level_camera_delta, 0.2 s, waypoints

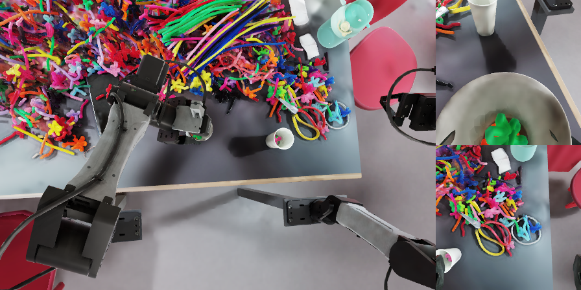R 532 529 144, -3 87 49, 100 1 6, 98. L 119 721 92, 81 56 -20, -20 -6 -98, 55. Camera 854, 23 97 8, 97 -23 0

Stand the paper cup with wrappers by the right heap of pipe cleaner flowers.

R500500500 L568494523514525509497
